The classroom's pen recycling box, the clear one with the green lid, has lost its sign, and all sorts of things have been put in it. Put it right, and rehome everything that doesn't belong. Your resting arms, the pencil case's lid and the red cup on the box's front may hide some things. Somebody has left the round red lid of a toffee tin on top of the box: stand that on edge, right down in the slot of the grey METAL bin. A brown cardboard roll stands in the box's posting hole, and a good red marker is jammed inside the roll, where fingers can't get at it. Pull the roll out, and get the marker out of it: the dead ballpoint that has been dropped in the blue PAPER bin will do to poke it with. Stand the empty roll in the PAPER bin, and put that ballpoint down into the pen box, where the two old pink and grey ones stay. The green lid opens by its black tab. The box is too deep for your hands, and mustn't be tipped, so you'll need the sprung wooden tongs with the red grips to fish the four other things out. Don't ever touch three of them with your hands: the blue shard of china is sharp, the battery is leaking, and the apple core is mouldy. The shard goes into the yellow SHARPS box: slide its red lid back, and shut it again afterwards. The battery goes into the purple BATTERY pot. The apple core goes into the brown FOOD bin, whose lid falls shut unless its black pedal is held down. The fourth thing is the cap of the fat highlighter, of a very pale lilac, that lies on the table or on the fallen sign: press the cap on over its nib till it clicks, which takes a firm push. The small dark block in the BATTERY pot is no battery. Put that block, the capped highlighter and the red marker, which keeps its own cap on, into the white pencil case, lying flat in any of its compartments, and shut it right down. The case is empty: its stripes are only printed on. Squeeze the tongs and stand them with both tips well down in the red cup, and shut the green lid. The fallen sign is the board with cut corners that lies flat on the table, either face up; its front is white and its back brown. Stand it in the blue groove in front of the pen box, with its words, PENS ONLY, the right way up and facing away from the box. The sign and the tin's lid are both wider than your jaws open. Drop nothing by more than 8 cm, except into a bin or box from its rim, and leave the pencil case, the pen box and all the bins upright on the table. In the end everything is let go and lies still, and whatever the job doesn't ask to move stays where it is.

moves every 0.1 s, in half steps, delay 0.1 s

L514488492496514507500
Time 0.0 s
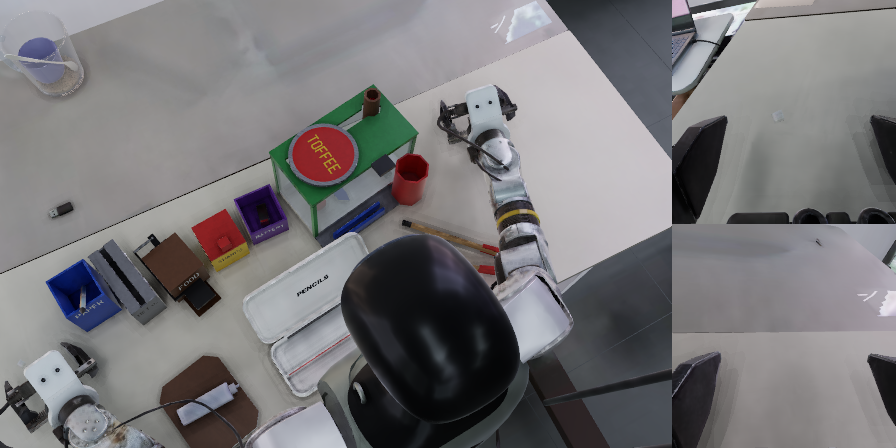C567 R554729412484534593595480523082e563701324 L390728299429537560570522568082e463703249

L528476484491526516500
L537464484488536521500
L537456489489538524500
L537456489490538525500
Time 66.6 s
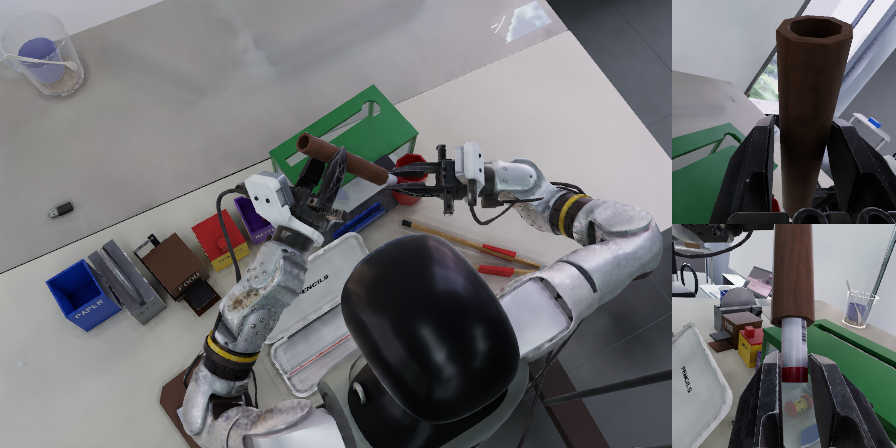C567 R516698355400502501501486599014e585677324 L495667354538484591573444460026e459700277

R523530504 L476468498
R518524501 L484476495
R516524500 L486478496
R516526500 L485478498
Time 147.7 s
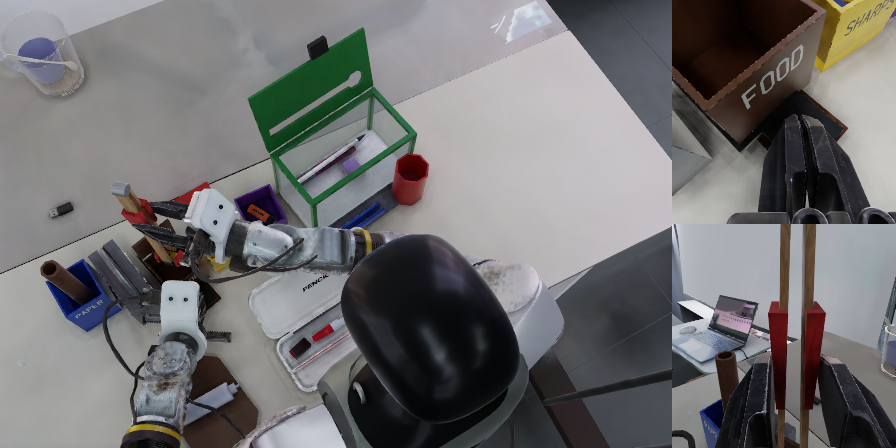C567 R435680334403497523523500597021e525696325 L447732325505561579600498495000e447684247

hold
hold
R502514501
R502524501
R501528498
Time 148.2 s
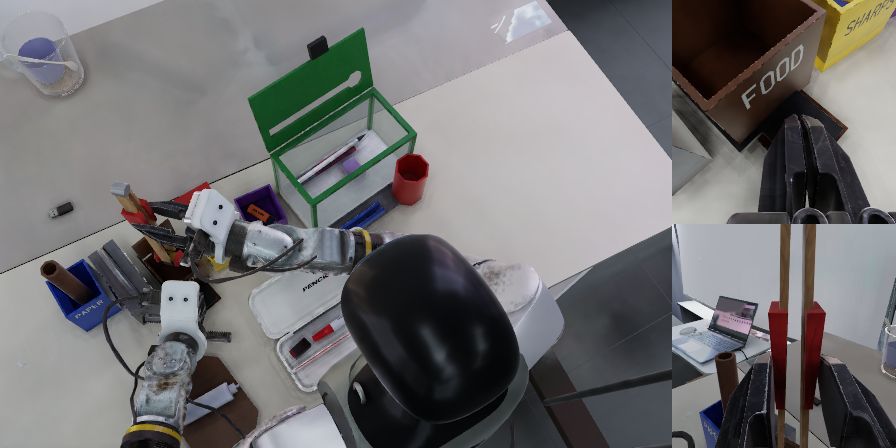C567 R435681334403497523523500597021e525696324 L447732325505561579600498495000e447684247

R500522500
R501518498
R501518498499498502490
R501520498
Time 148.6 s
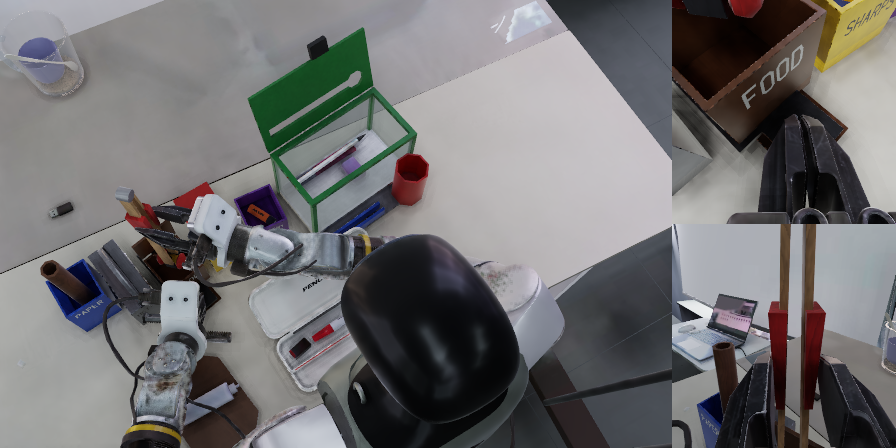C567 R435684334403497523523500597021e526697323 L447732325505561579600498495000e447684247

R501520498
R501520498
R500518496
R499512497
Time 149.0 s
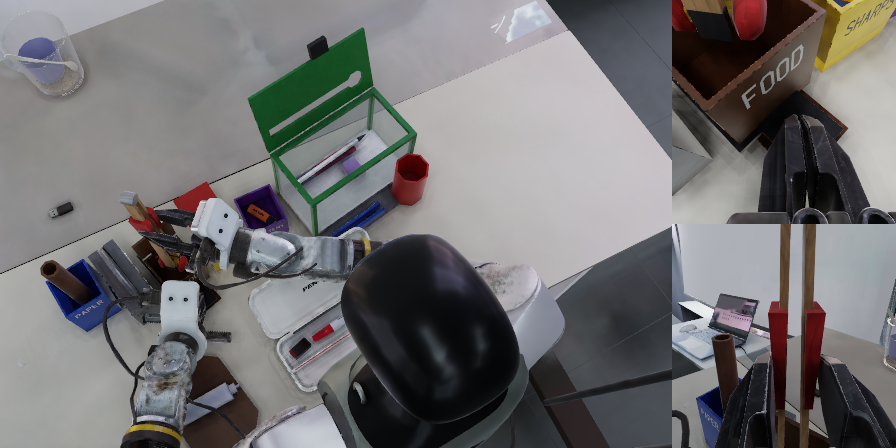C567 R435687334403496522522500597021e526698323 L447732325505561579600498495000e447684247

R499508497
R501506498
R501504498
R502504497
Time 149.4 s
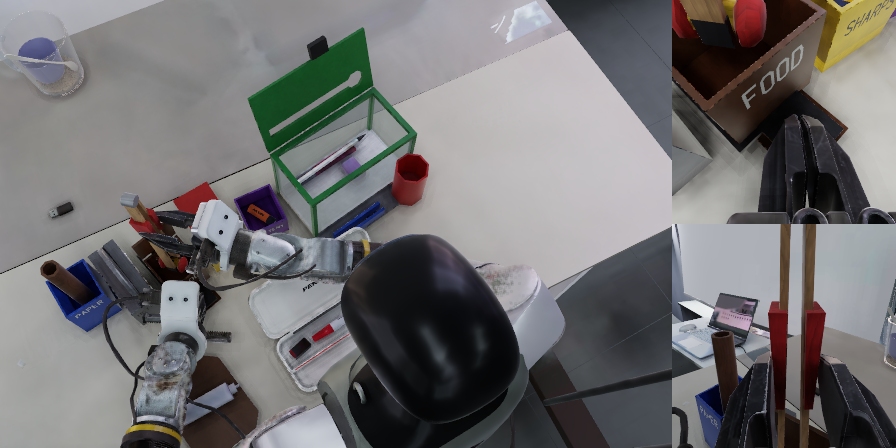C567 R435688334403496522522500597021e526698322 L447732325505561579600498495000e447684247

R502504497
hold
hold
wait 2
R500500500500500500514 L501502498499500502532
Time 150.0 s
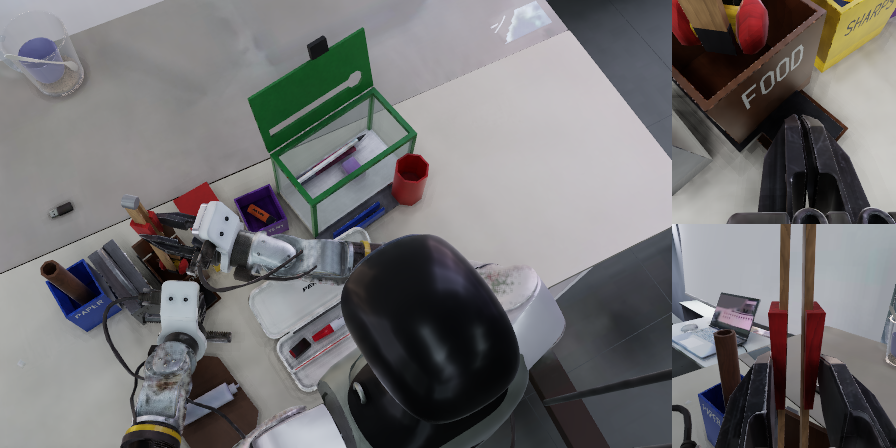C567 R435688334403496522522501598021e526698322 L447732325505561579600498495000e447684247

R500500500500500500509 L501502498499500502532
R499500502500500500505 L503502499500502500522
L504502498498502499505
hold
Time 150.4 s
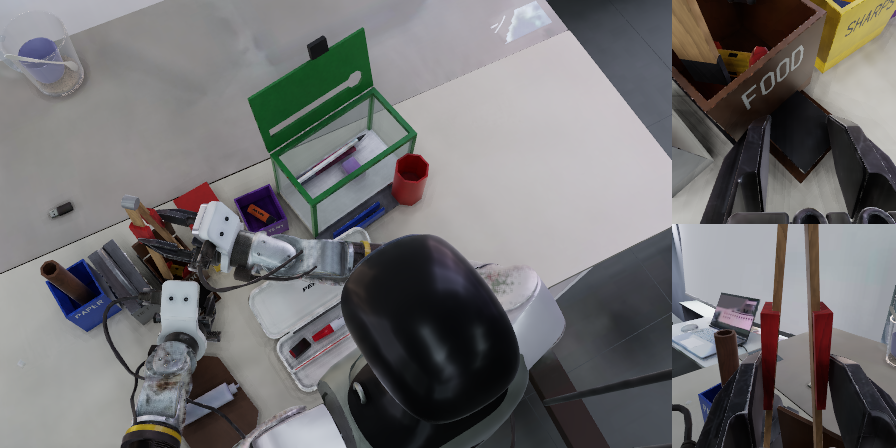C567 R435688334403496522522501598032e526698322 L447732326505560579600499494031e447684247

hold
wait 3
R502468501500502500507
R503438502
R506434501
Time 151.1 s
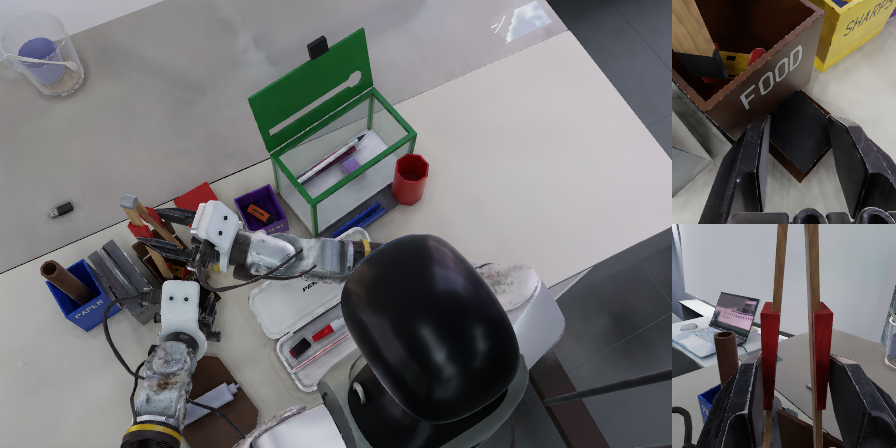C567 R435685333403496522522500598032e526698323 L447732326505561579600499494031e447684247

R532456512496508500500
R558472524492514498500
R570474527490516497500
R570472527493516496500
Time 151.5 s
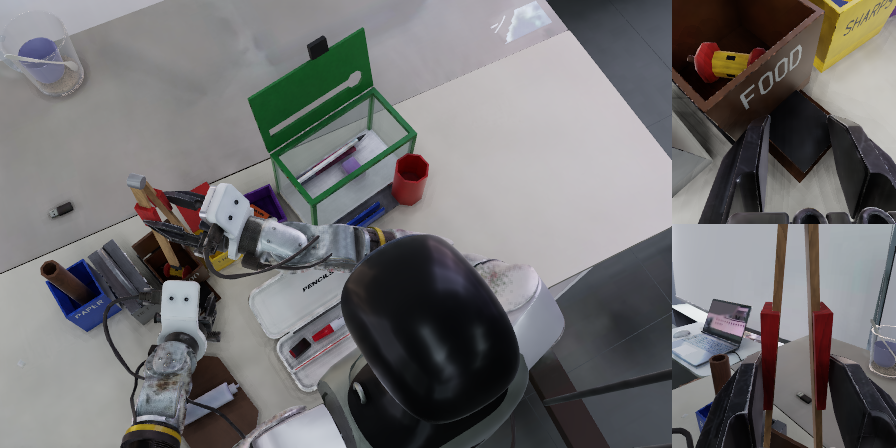C567 R441677336404497527527502596032e528697326 L447732326505561579600499494031e447684247

R573474530496518495500
R572474535497518494500
R568468539503518490500
R562462545507518488500
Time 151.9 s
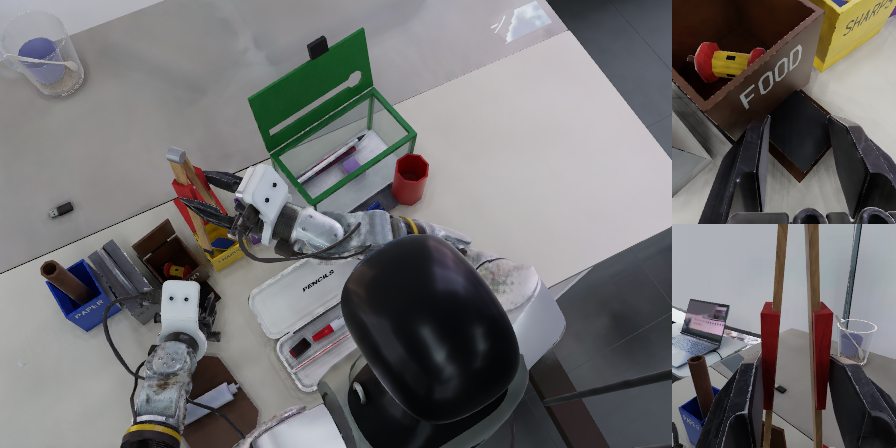C567 R453672341407500537537502593032e534697329 L447732325505561579600499494031e447684247

R557458549511518488500
R558464552510518490500 L500494500
R562472557508520491500 L500488500
R562476557507520492500 L502484501
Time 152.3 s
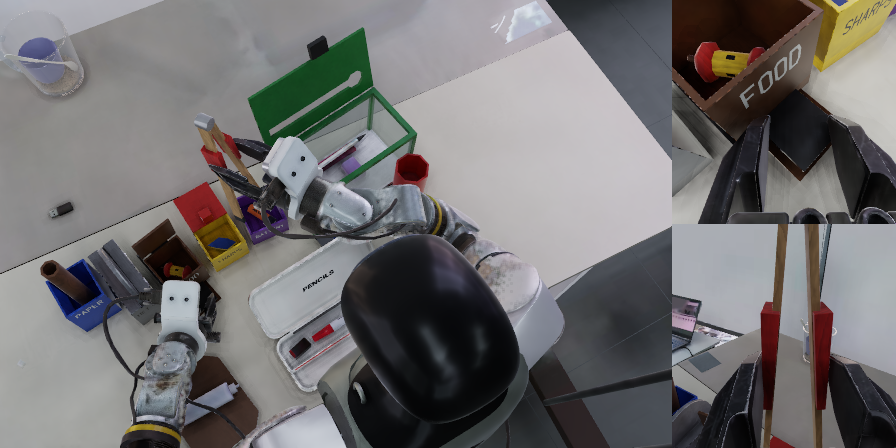C567 R463664349411502546546494589032e536693334 L447732325505562579600499494032e447683247

R566482554504520498500 L501478503
R568488553502520501500 L500474507504498500500
R570492554501518503500 L499470509507498500500
R572498555500518504500 L499466506507498500500
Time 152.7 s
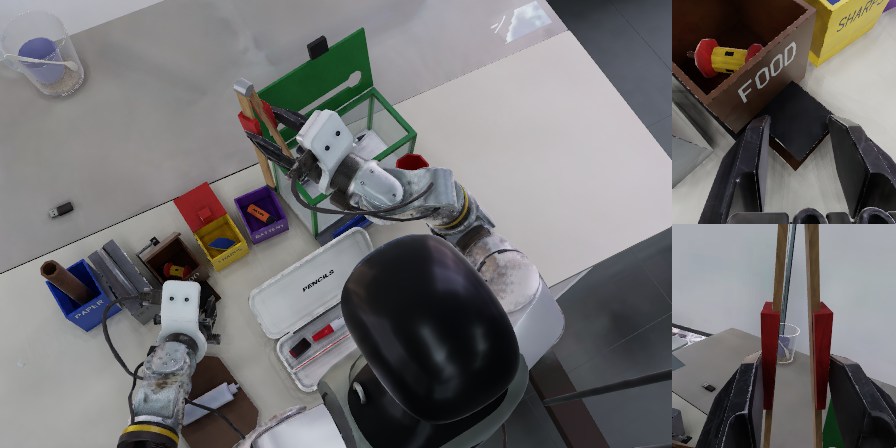C567 R474661358417501555555491583032e542691336 L447731324505563577600499494032e447681246

R573502554497518505500 L501458503507498500500
R573500549497518510500 L499456502507498500500
R573498549497518510500 L516458493511502502500
R573500549498518508500 L530460488516508505500
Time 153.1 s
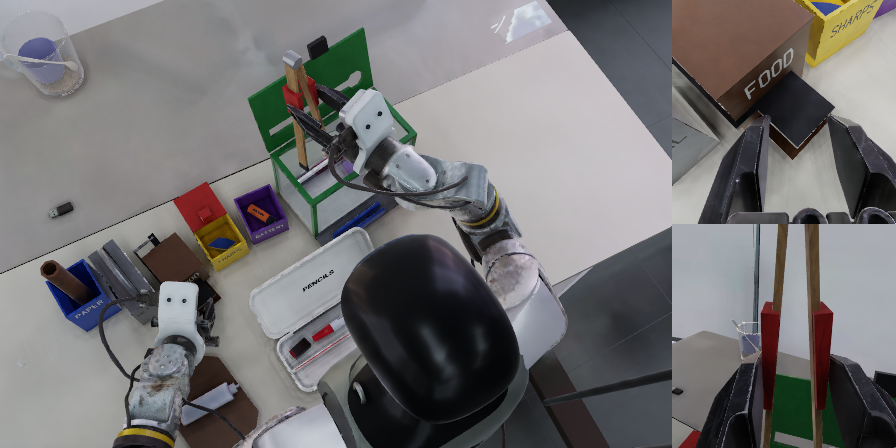C567 R488661368424499565565495576032e552694335 L448728321505565576600499495032e446676244

R574498552498520508500 L540458486519510507500
R565518547498518508500 L531436518514516504500
R559538541500516507500 L524416546507520500500
R549542535501514505500 L516420553500518496500
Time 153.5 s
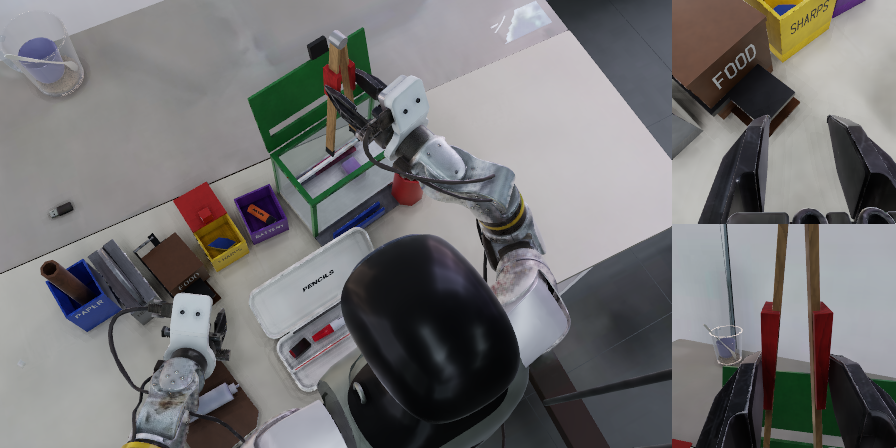C567 R498664374429498571571500571032e559696331 L453722319509563577599502488032e446671242

R530544524503508502500 L508436551495514493500
R514554512 L496440555491512492500
R503570506 L486440561489512491500
R501550503 L487464539489508491500
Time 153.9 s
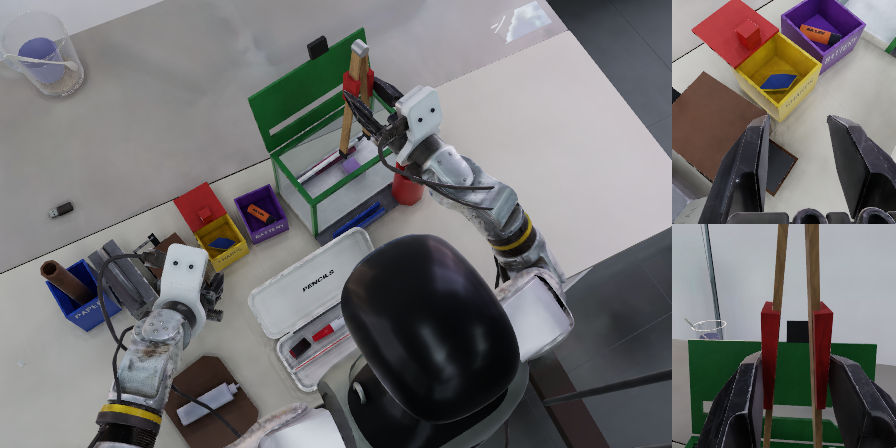C567 R503673377433496574574501568032e565701322 L454710329518565573597499477032e443670251

R499550502 L486488545490510497500
R500560500 L485498565495514501500
R502572501 L479496580496518507500
R500552500 L476500558496510507500
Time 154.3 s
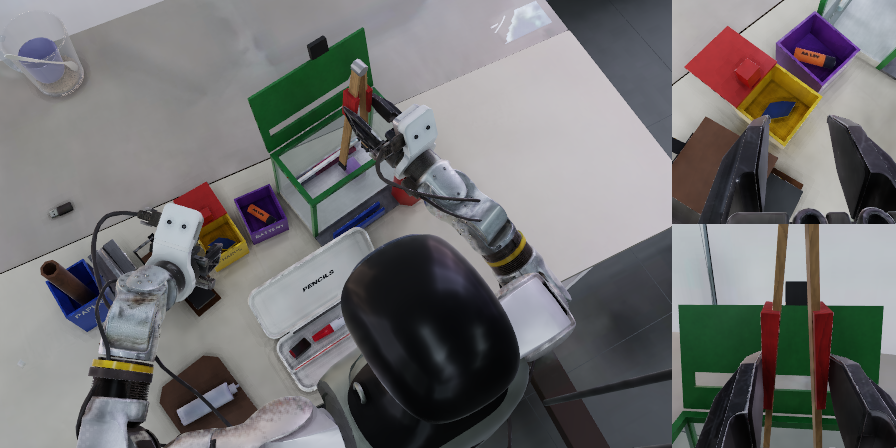C567 R503683378433496574574502567032e566704316 L454708338527570566594493468032e441672263

R498528499 L480506546498508508500
R501512498 L486506545503510506500
R501510498 L491502548508512507500
R503510499 L491496543509510508500
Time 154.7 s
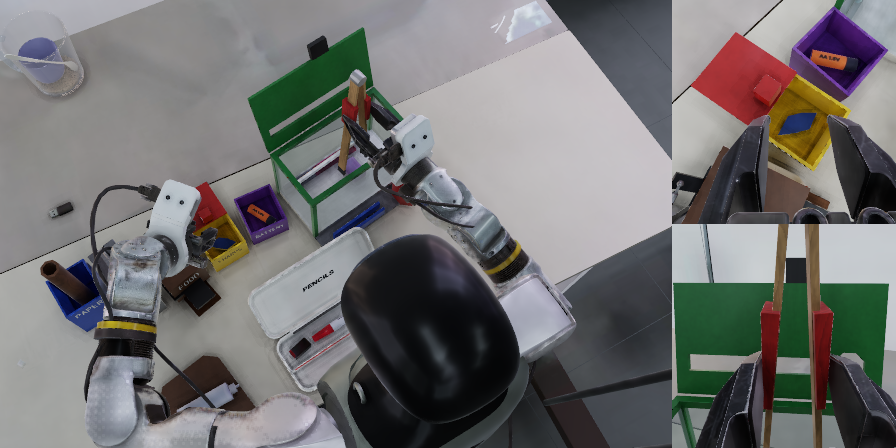C567 R503687378433495574574501567032e566705313 L451712345529575560593493463032e442674273

R503510499 L495492541510508506500
R501508498 L497488537509508505500
R501506498 L498484536510508503500
R501504498 L497482533511508504500
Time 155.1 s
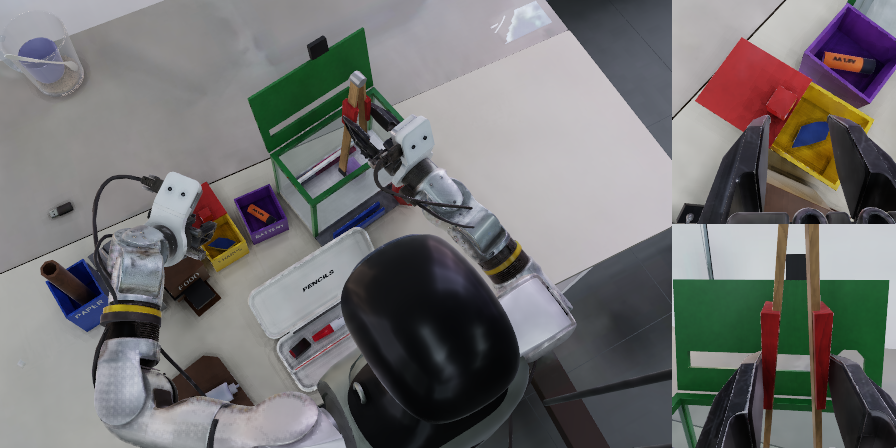C567 R503687378433495574574501567032e566705313 L450716348530576558591495459032e443675278

L500482532511506504500
L501482535511508504500
L501478531511506504500
L499476525511504504500
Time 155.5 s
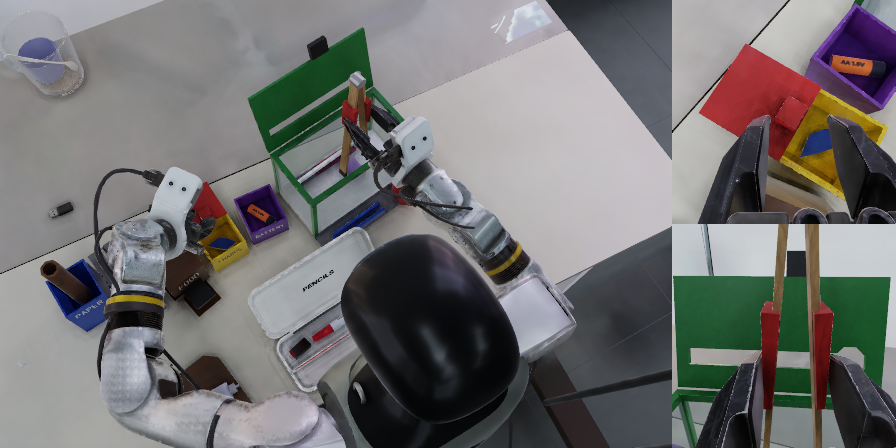C567 R503688377433496574574500567032e567705313 L450717351531576557590496457032e444675281

L502474520510504503500
L504474521511504502500
L504472521511504502500
L506472522511504502500
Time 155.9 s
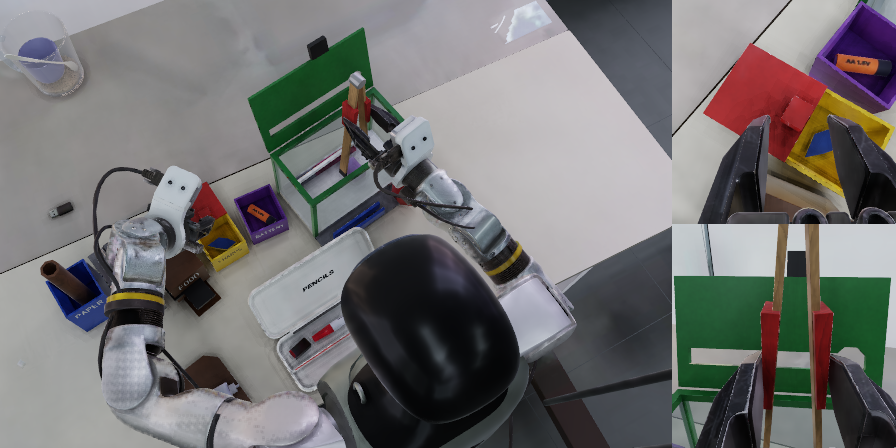C567 R503688377433496574574500567032e567705313 L449717351530576557590496457032e444675281

L504478516509504501500
L501486510506502501500
L501492505
L501494503
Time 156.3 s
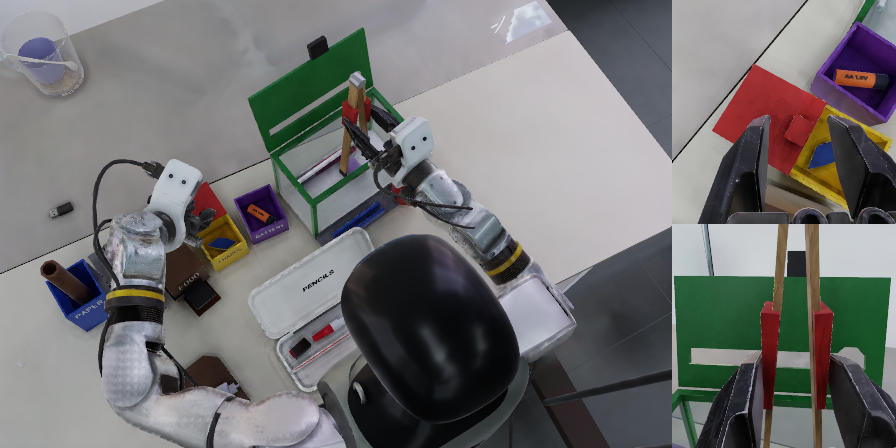C567 R503688377433496574574500567032e567705313 L450715353531575559590498456032e444674282

L502496501
hold
hold
hold
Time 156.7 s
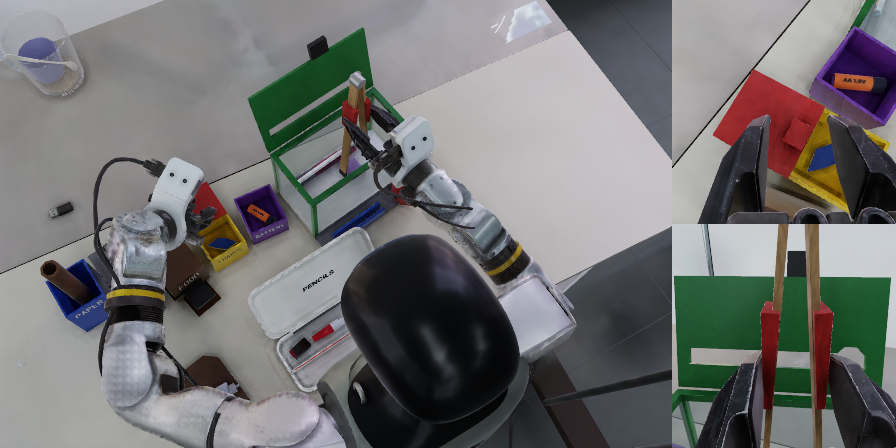C567 R503688377433496574574500567032e567705312 L450714354531574560589499455032e445674282

hold
R502514501 L497520501
R502530501 L496538502
R501538503 L498540499
R497538501 L501532491
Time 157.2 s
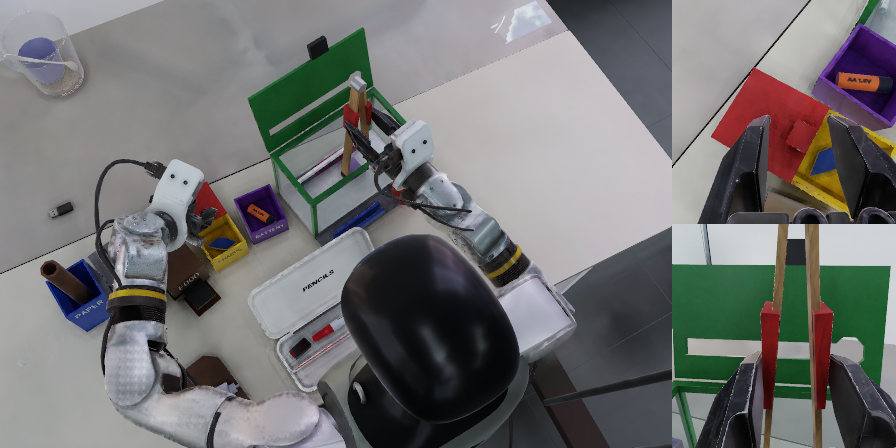C567 R504691378433496574574500567032e567706311 L450717354531574560589499455032e445676282

R497522501 L506520485
R498510499 L512512484
L523506469
L533504455
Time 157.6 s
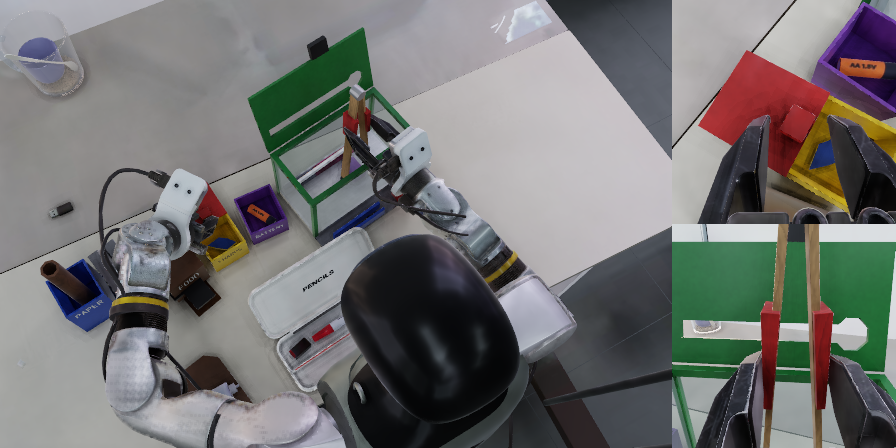C567 R504695378433496574574500567032e566706310 L450720352529574560590500456032e444677280

L544504444
L546502448
L536500465
L526500478
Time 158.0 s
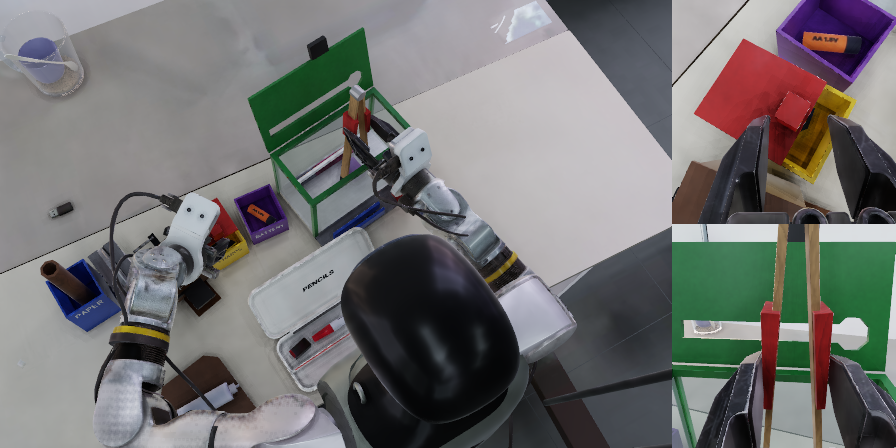C567 R504695378433496574574500567032e566707310 L455720343529575560590501456032e442678272

L521502484
L516502484
L513502489
L507492495
